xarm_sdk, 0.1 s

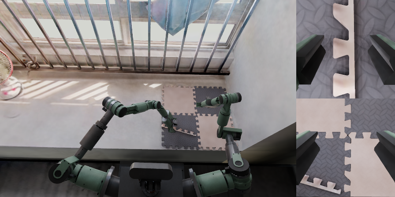R 530 -373 207, 37 4 -93, 0 -100 -5, 60. L 419 -176 38, -12 -44 -89, -96 27 0, 49. Camera -107 -1 1380, 51 3 -86, 4 -100 -1
right.set_servo_cartesian([530.1, -373.4, 206.6, -177.1, -21.4, -1.2])
right.set_gripper_position(674)
left.set_servo_cartesian([419.5, -176.3, 38.3, 179.9, -27.0, -105.6])
left.set_gripper_position(552)

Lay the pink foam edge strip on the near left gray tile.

right.set_servo_cartesian([531.0, -370.0, 205.9, -177.1, -21.5, -1.0])
right.set_gripper_position(675)
left.set_servo_cartesian([419.7, -167.5, 61.9, 180.0, -27.0, -105.5])
left.set_gripper_position(678)
